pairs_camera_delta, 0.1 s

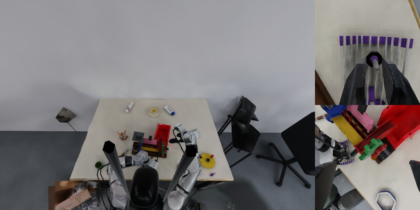R 112 228 860, -60 35 72, 68 -25 69, 82. L -55 465 962, 24 74 62, -49 65 -58, 19. Camera 1061, 1 -65 -76

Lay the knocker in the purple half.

R: position x=+0 y=+0 z=+0 rotation rx=+0.0 ry=+0.0 rz=+0.1 | L: position x=-1 y=+4 z=+3 rotation rx=-0.2 ry=+0.0 rz=+0.2 grip=-19
